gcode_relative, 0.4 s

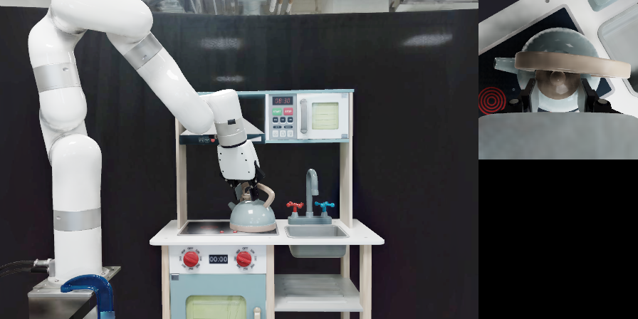R 367 249 102, 20 33 -92, 86 -51 0, 43. Camera 377 -864 248, -3 100 -4, 100 3 -1

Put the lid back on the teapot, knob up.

G91 G1 X0.7 Y0.6 Z0.3 A0.1 B-0.1 C-0.2 S32.9
